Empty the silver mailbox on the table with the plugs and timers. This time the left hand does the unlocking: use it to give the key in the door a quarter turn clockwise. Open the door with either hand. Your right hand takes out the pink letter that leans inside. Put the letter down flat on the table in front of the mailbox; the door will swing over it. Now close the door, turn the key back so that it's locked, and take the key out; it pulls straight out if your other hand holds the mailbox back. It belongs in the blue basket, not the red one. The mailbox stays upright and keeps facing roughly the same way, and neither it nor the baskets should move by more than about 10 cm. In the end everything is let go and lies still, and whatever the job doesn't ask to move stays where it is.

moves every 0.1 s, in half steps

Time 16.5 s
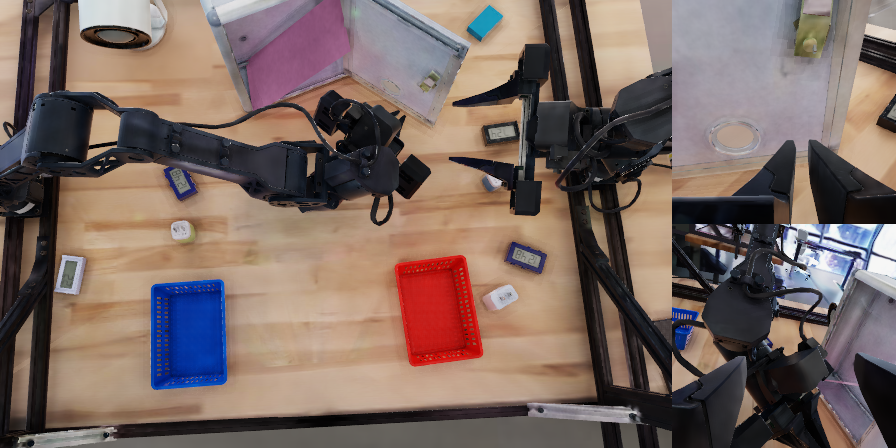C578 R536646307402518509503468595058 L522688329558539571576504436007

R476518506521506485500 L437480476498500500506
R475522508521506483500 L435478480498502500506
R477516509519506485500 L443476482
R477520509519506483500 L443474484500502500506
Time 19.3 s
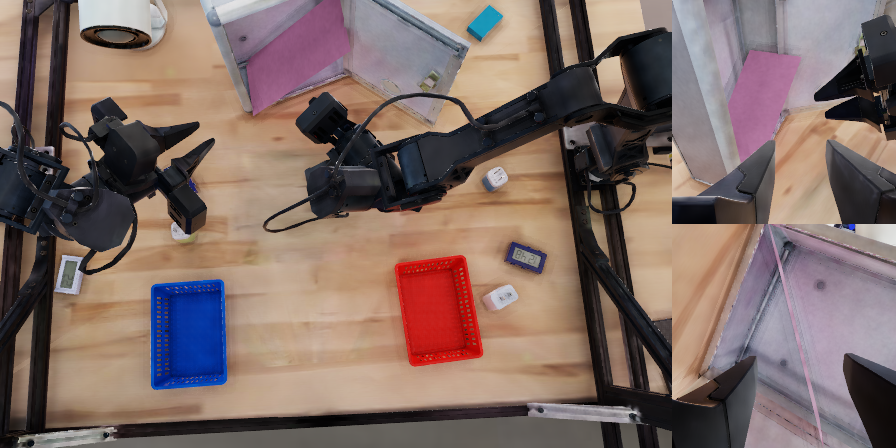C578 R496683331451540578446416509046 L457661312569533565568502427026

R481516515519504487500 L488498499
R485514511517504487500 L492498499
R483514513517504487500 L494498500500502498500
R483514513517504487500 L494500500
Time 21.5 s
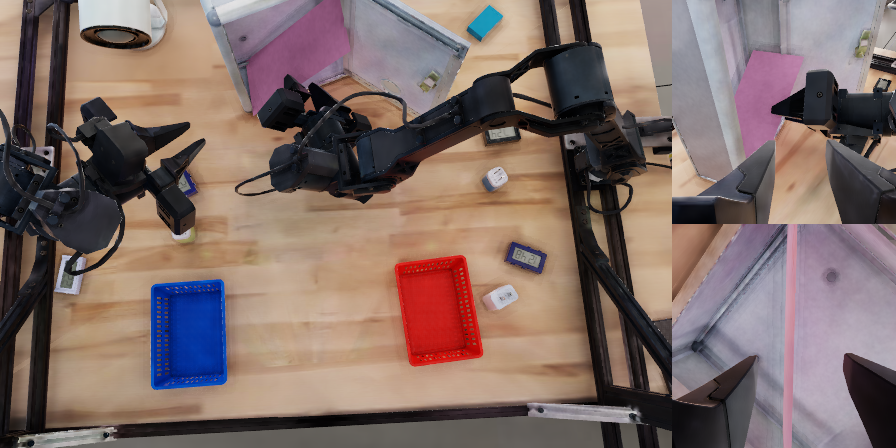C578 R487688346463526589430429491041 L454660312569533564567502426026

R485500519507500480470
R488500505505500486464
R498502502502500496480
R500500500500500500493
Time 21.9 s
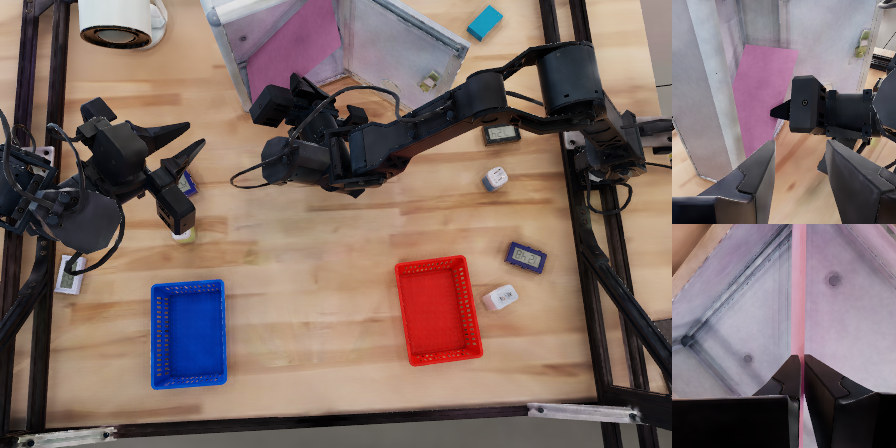C578 R486688347465526590425435490001 L454661312569533564567502426026

hold
hold
hold
R500490496502500496500
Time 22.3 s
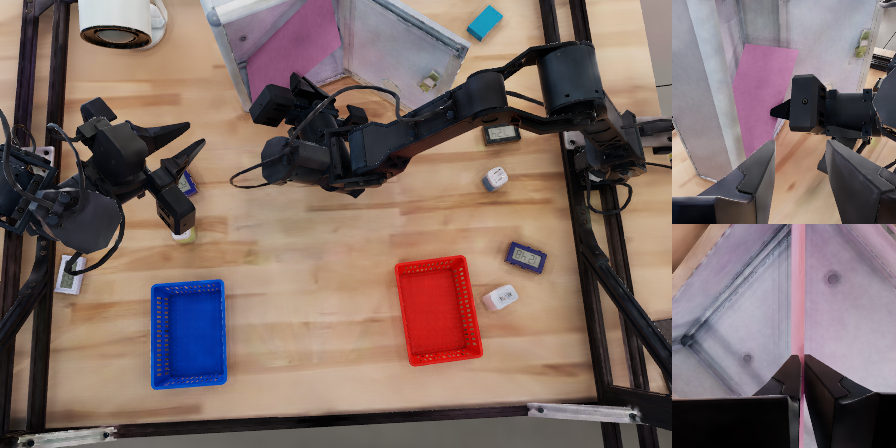C578 R486688347465526590425435490001 L454661312569533564567502426026

R502480494505500492500
R505470484505500490500
R506466472505498490500
R511476451502496496500
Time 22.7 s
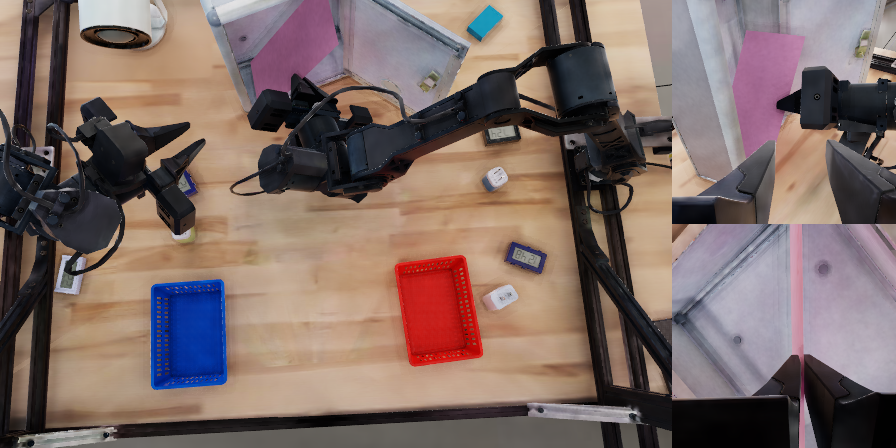C578 R487683343466526590420441487001 L454661312569533564567502426026

R512490435500494500500
R509498452
R507496456
R509494456500498500500
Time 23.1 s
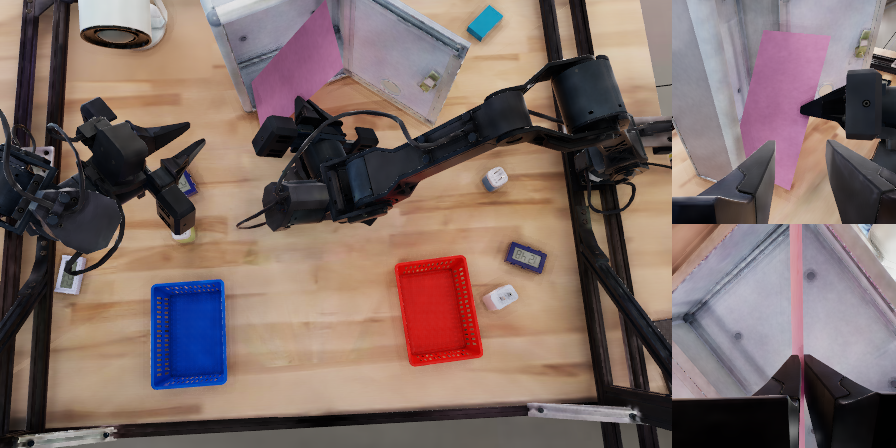C578 R489681333464526590421440485001 L454661312569533564567502426026

R509496452
R506498472
R503496480502498500500
R503498478
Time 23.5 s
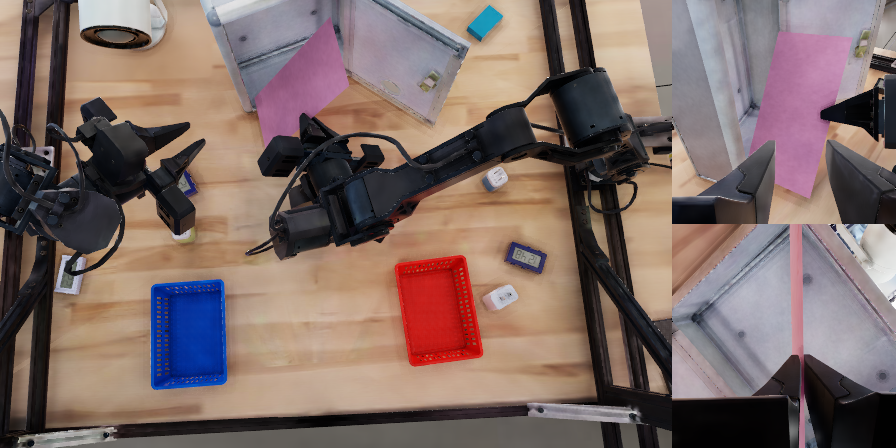C578 R490681327462525589422440484001 L454661312569533564567502426026

R504498476500498500500
R503498480
R505498486
R503498486500498500500
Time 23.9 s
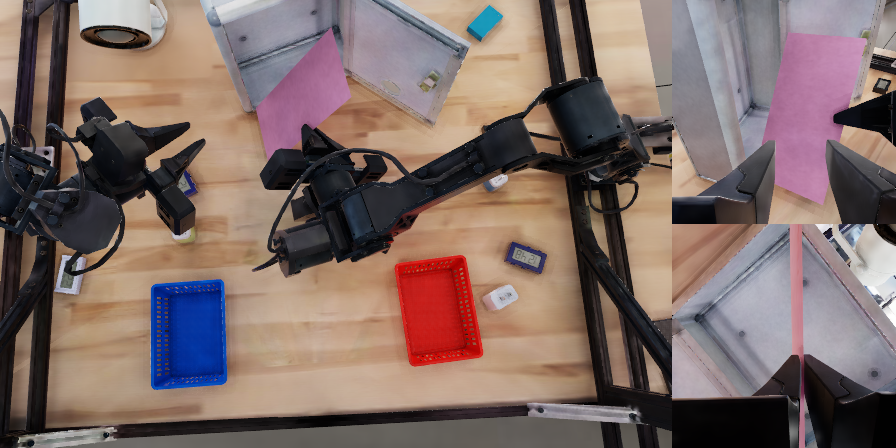C578 R491681323462526589422440483001 L454661312569533564567502426026

R503498490
R501500490
R501498490
R501498490
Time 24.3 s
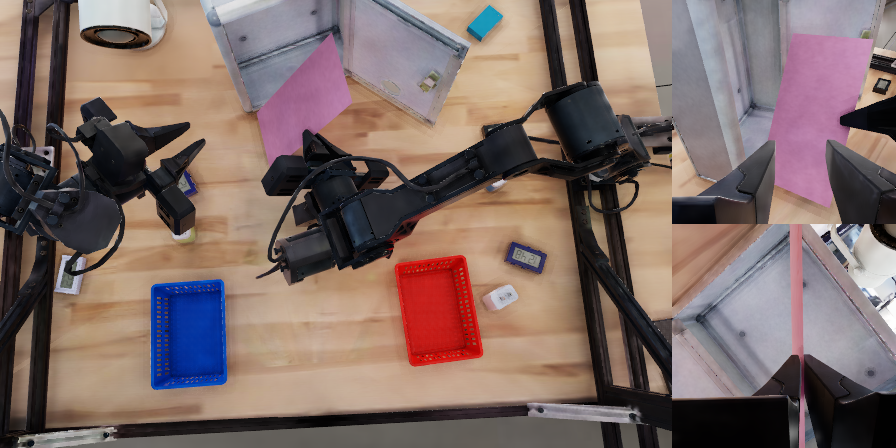C578 R491681321461525589421441483001 L454661312569533564567502426026

R500498494
hold
hold
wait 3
R502502500492500505500
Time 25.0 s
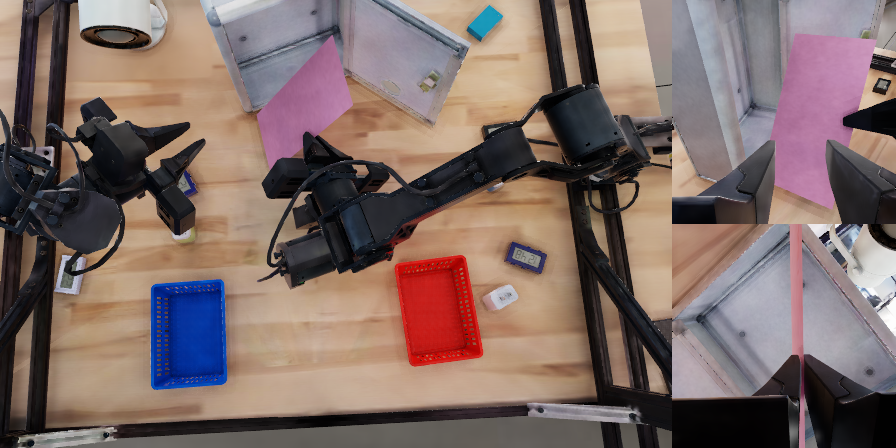C578 R492681320461526589422440483001 L454661312569533564567502426026

R506506500485500511500
R510510501477502517500
R512514501473504520500
R512514501468504522500
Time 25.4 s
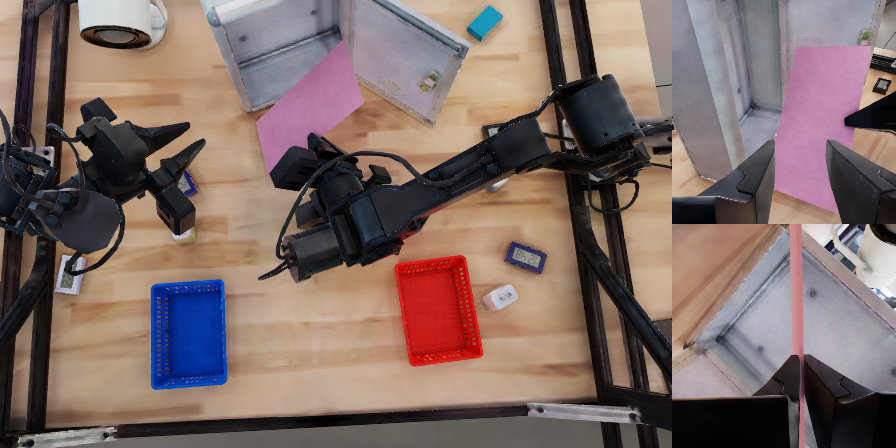C578 R493683320460535585429430495001 L454661312569533564567502426026

R512514501468504522500
R512514501469504520500
R512516501468504522500
R512514501470504522500
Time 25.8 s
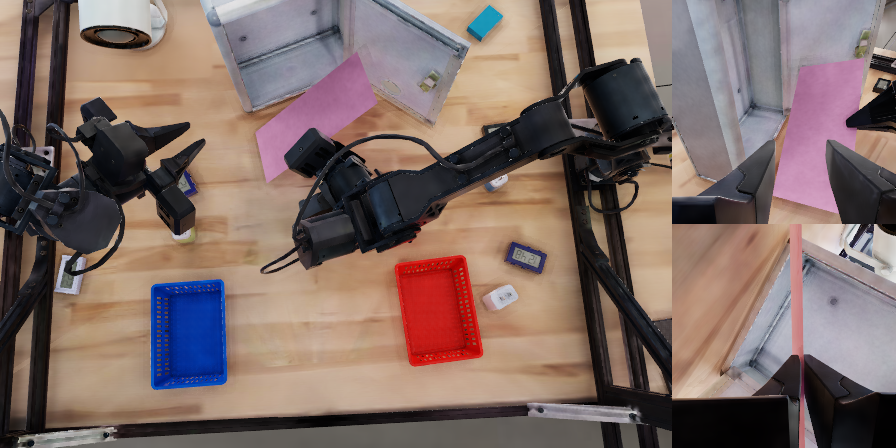C578 R496685320456546577440421513001 L454661312569533564567502426026

R512514499470504522500
R512514501469504520500
R512514501469504520500
R512514501470504522500
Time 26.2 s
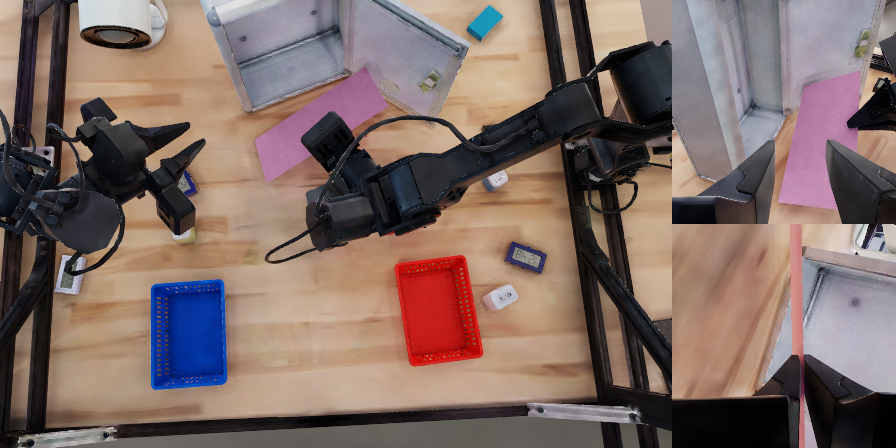C578 R498688321452555569453418532001 L454661312569533564567502426026

R510516499470504522500
R508520499475506520500
R506528500481508517500
R504532500489508513500
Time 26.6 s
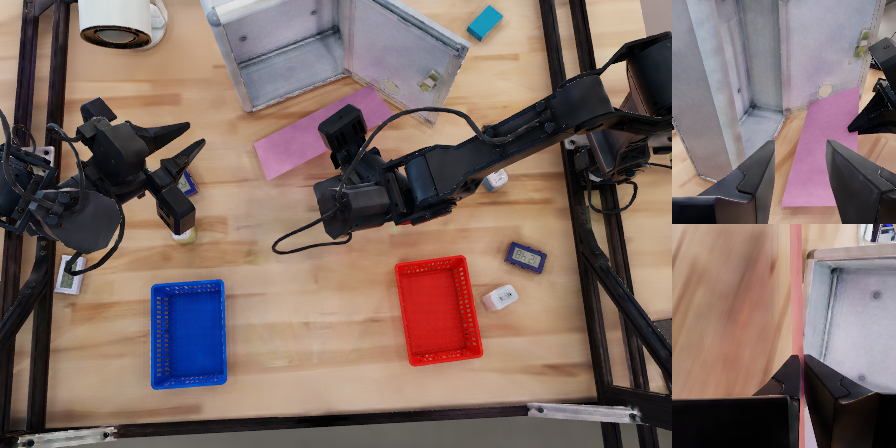C578 R500692321448558562466418547001 L454661312569533564567502426026

R500528500493506510500
R500524500495504508500
R500520500498504506500
R502512500500502502514
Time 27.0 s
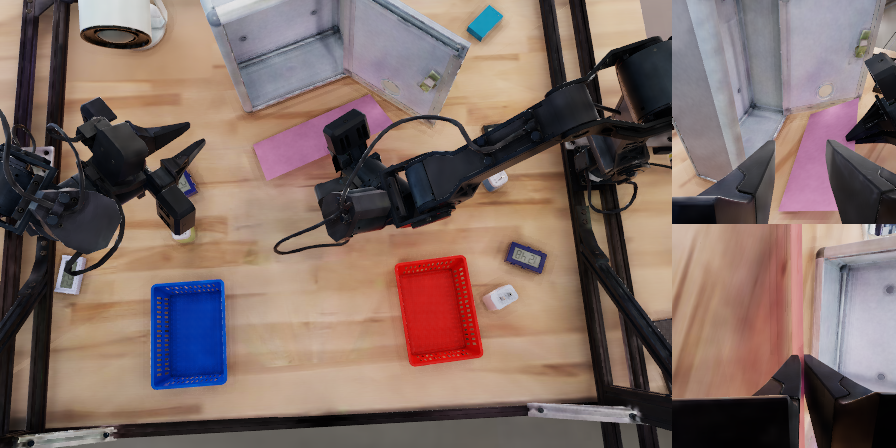C578 R500697320446557563472418550002 L454661312569533564567502426026

R502504500500500500509
R500500500500500500506
R500500500
hold
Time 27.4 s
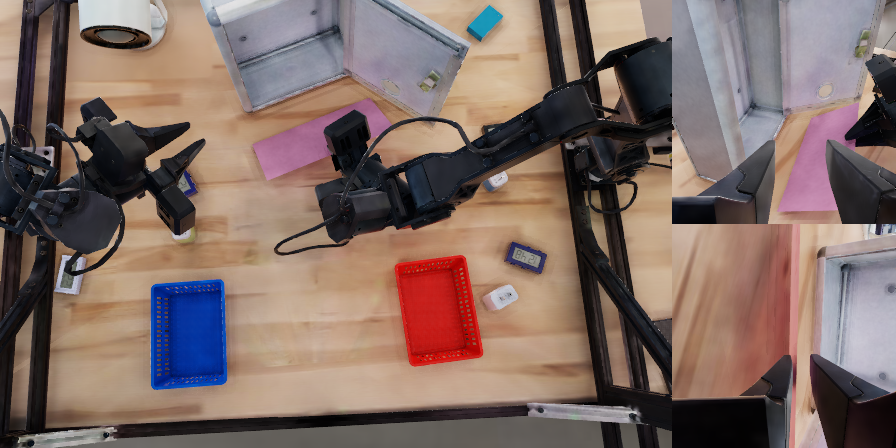C578 R500697320446557563472418550009 L454661312569533564567502426026

hold
R500502504500500500540
R498504506500500500540
R495504508500500500540
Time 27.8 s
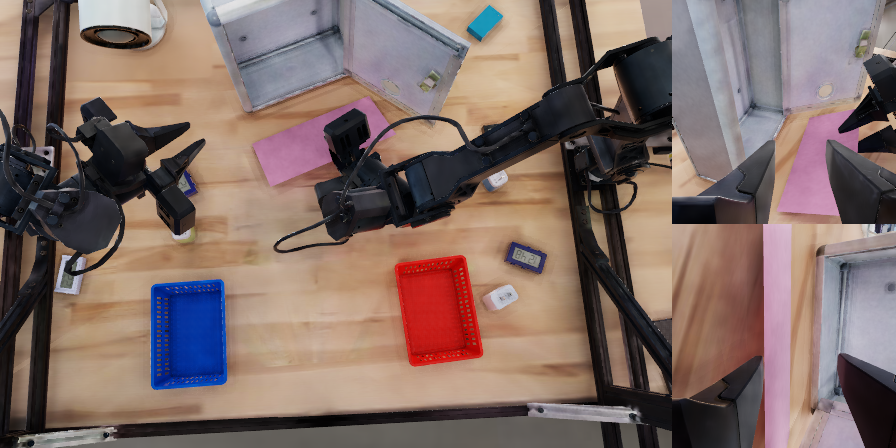C578 R500697321446556563472418550046 L454661312569533564567502426026

R497504508500500500540
R497504508500500500528
R497504508500500498513
R496504506
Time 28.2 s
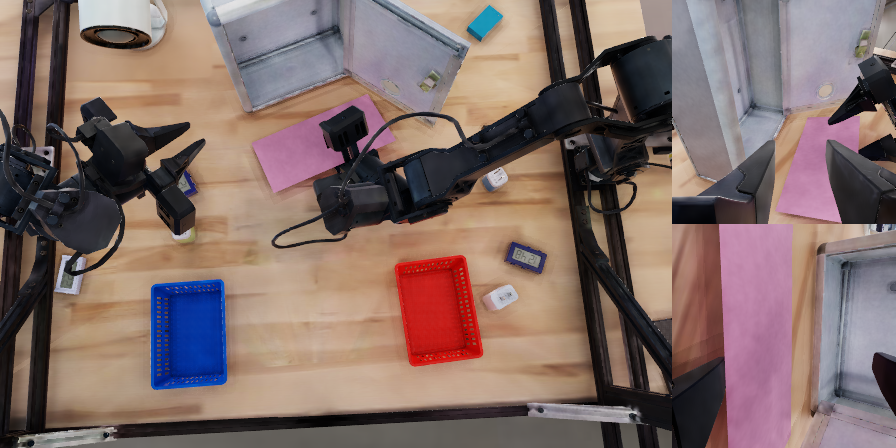C578 R499698323447557563472418550079 L454661312569533564567502426026

R496504506
R498502504
hold
hold
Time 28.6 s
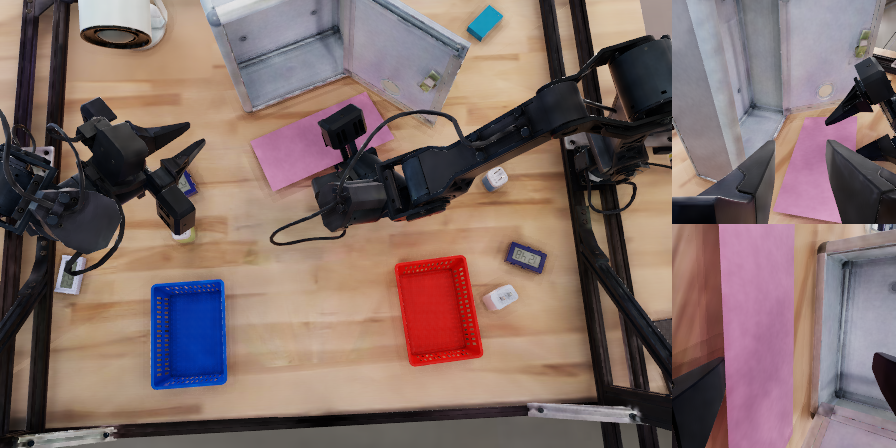C578 R499698323447557563472418550079 L454661312569533564567502426026

hold
R507500486
R512500475500496500500
R516484463500492502500
R519466457500490500500
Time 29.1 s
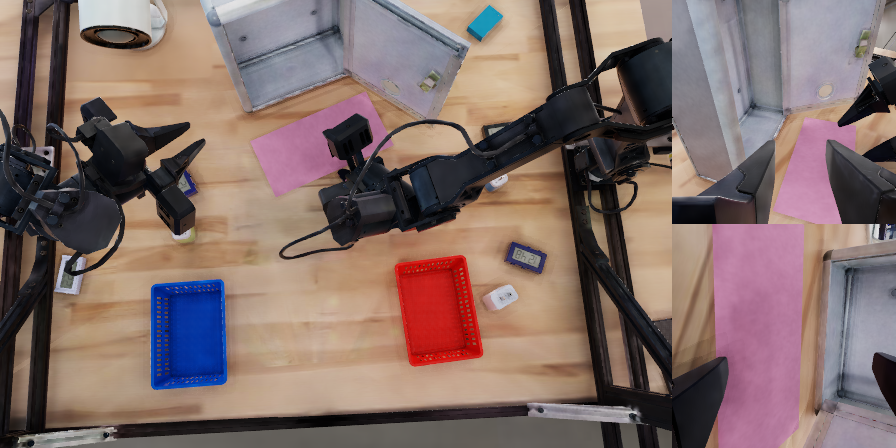C578 R501697318445557561470418549079 L454661312569533564567502426026

R521432457496484500500
R525406462492480499500
R542402467482480499489
R560410466476478496489
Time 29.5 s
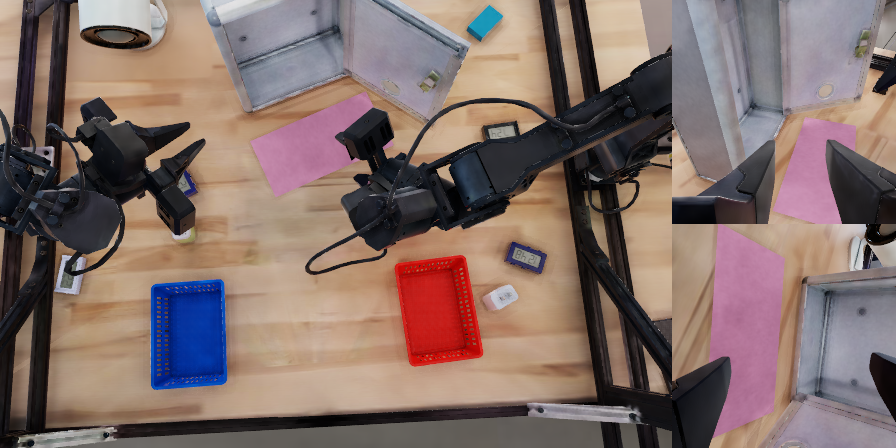C578 R508679311438562548463423551073 L454661312569533564567502426026

R577418483470480494483
R586424500470482494489
R579446517476488494482
R569462523480490497487
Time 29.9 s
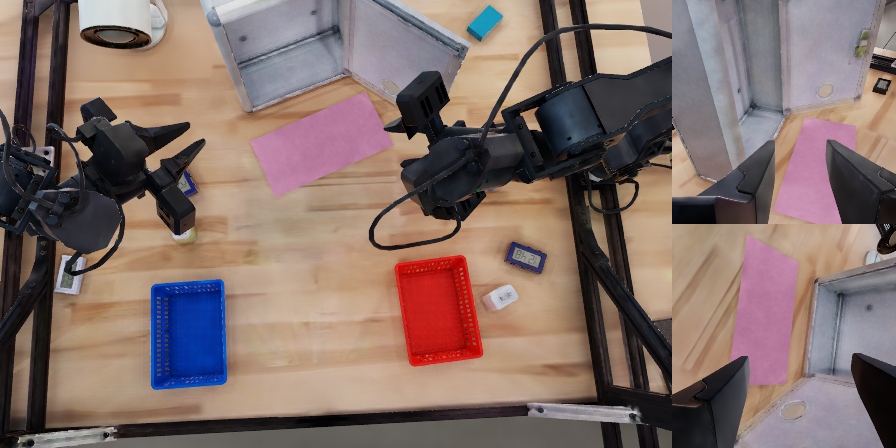C578 R523665311436571529455435561052 L454661312569533564567502426026

R562470526482492497492
R541478517488496499500
R541486521490496499486
R552488529486496501486
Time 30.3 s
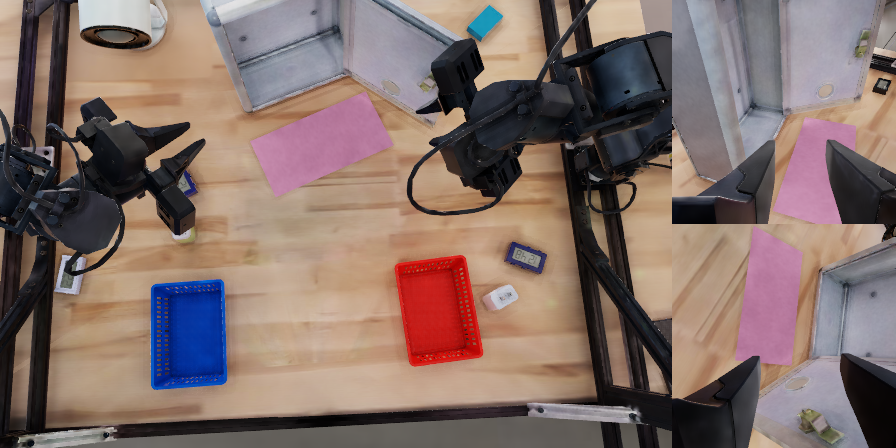C578 R533660316436574521453441565039 L454661312569533564567502426026

R562486536482498503491
R541490523490498501500
R538492527489500507480
R550494535487500511480
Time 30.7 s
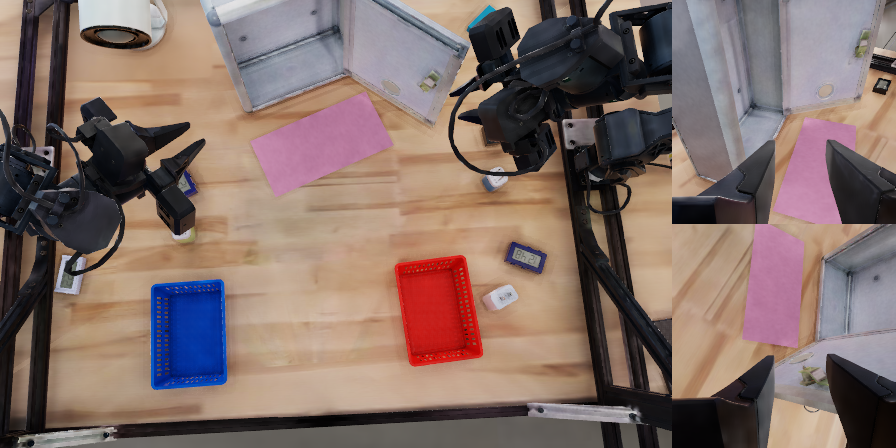C578 R543658322433573514455445571022 L454661312569533564567502426026

R559494544485500515488
R536496524491498509500
R522496535493502518485
R521490551492504532485
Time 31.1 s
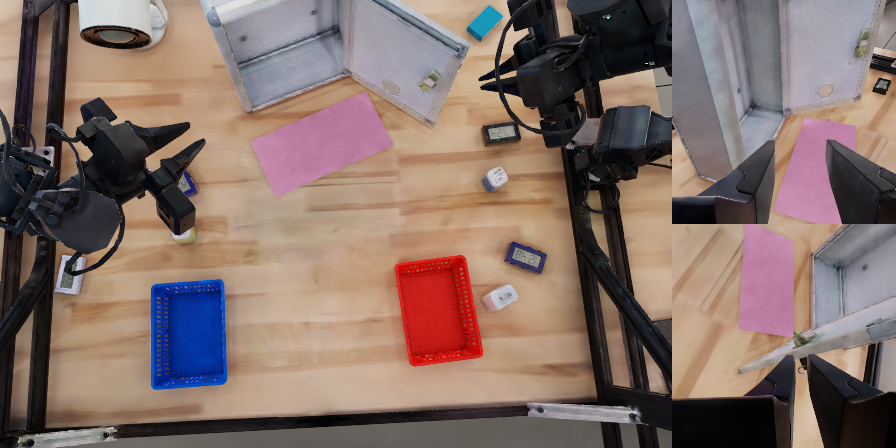C578 R550657330426566509462447576003 L454661312569533564567502426026

R510486563491504540494
R492482558491500542500
R477482549486496537500
R471484542482490533500
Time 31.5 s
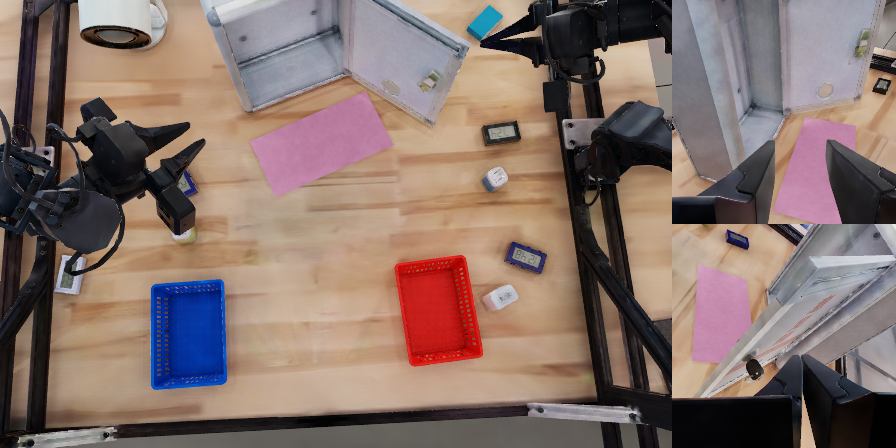C578 R549654341410543504477444580000 L454661312569533564567502426026

R451484517487490519500
R436486500495496508500
R446490494
R455496481502506502500
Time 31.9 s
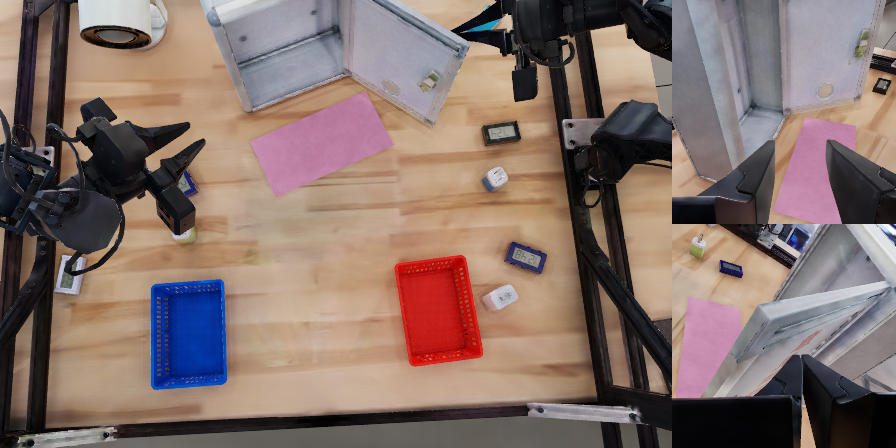C578 R538653342408539500477447582000 L454661312569533564567502426026

R453500457504506502500
R453502455506506502500
R450502461508508503500
R442502460508508501500
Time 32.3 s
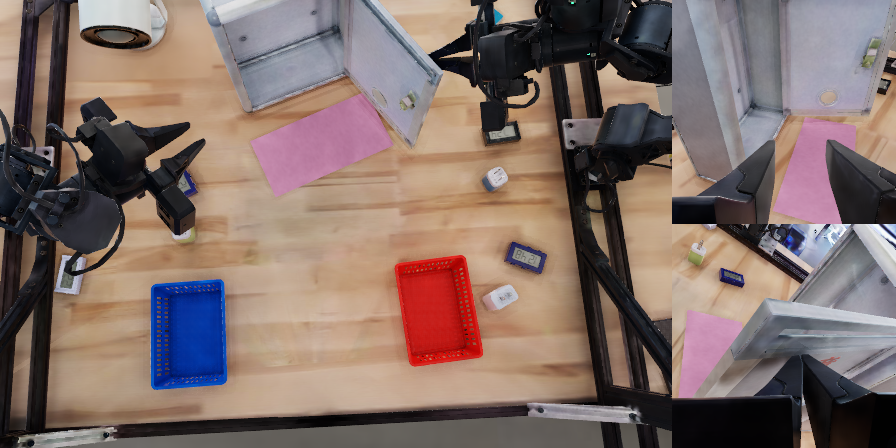C578 R528654333408538505481442579000 L454661312569533564567502426026

R444502464508508501500
R442502474508508501500
R433502480510508501500
R437500484510510501500
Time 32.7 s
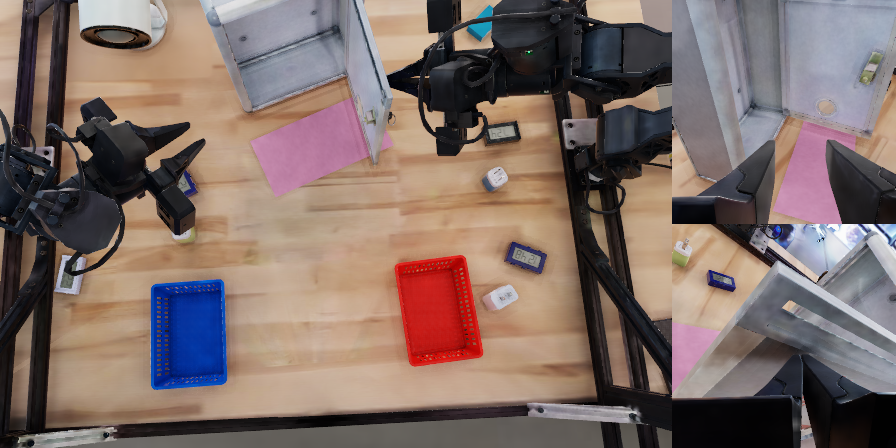C578 R515655327408538513485437576000 L454661312569533564567502426026

R432500494508510503500
R430502501508510501500
R434500504508508501500
R435502512510508501500
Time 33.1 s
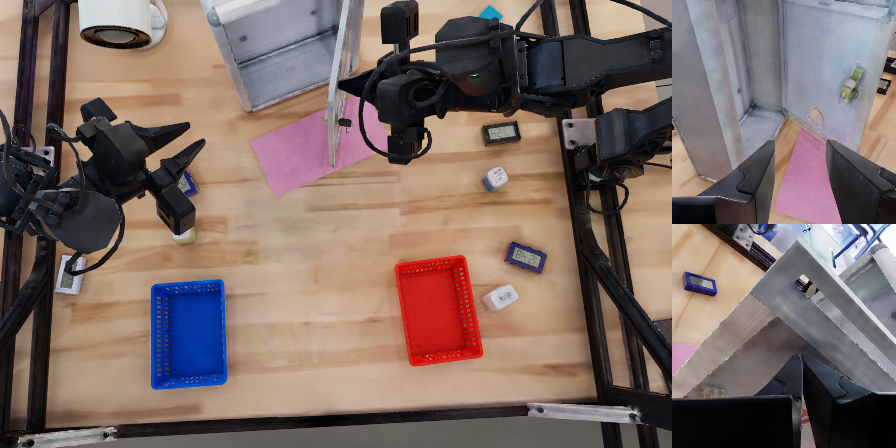C578 R502656327409537521489433573000 L454661312569533564567502426026

R432504524510510501500
R438504524510510499500
R444502532510510499500
R445502541510510499500
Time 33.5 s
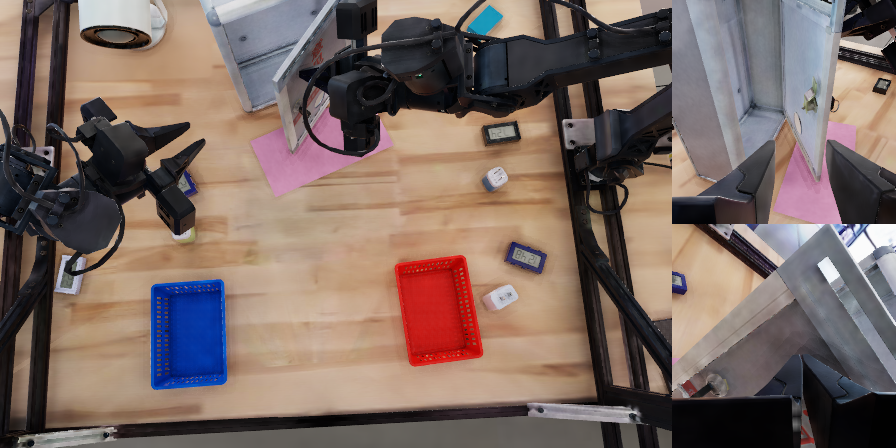C578 R490657333411536529493428569000 L454661312569533564567502426026

R451502543510508499500
R470502526506506500500
R480500523504504500500
R482498525504504500500
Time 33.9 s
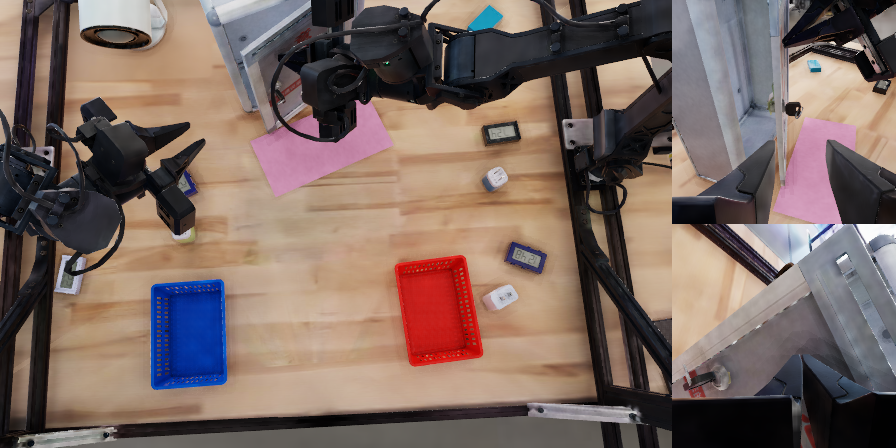C578 R483658339413535534495425566000 L454661312569533564567502426026

R482498527504504500500
R486500523504504500500
R489500519504504500500
R491500515
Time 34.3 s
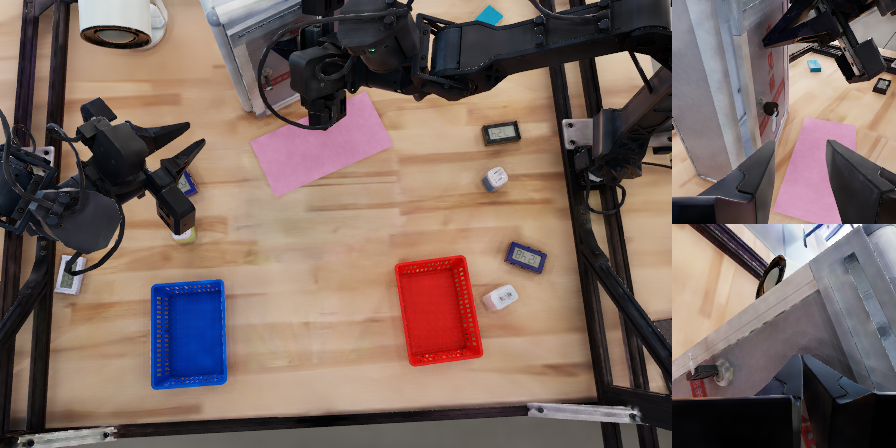C578 R481659343414535537496423564000 L454661312569533564567502426026

R493500512
R493498510502502500500
R493498510
R493500510
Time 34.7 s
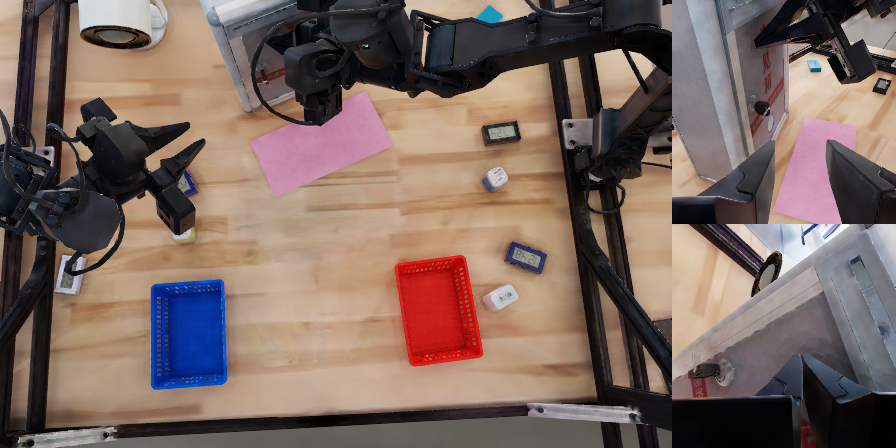C578 R480659345414534538497422563000 L454661312569533564567502426026

R495500510502502500500
R497498508
hold
hold
